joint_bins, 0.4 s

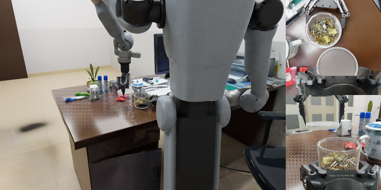R joints -62 79 -6 78 2 3 -37, 418 163 24, 34 91 -24, 94 -35 0, 90. L joints 125 56 -49 -106 -48 20 34, 405 252 100, 0 1 -100, -97 25 0, 97. Camera -690 288 498, 93 -12 -36, -13 -99 0

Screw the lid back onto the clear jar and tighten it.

128 128 128 128 128 128 128 124 147 157 97 137 101 152 123 143
